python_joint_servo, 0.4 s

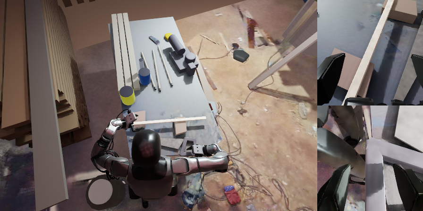R joints -20 -88 69 24 44 -64 55, 113 -233 35, -1 77 -64, 100 0 -1, 49. L joints -41 57 -5 -29 -40 62 -47, 285 76 149, 34 -76 -55, -92 -39 -3, 82. Camera -111 -23 1073, 48 -2 -88, -2 -100 1
right.servo_j([-0.343, -1.532, 1.208, 0.413, 0.775, -1.120, 0.963])
right.gripper.move(0.049)
left.servo_j([-0.714, 0.990, -0.079, -0.510, -0.703, 1.076, -0.818])
left.gripper.move(0.082)

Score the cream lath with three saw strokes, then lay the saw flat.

right.servo_j([-0.354, -1.481, 1.204, 0.468, 0.767, -1.125, 0.972])
right.gripper.move(0.050)
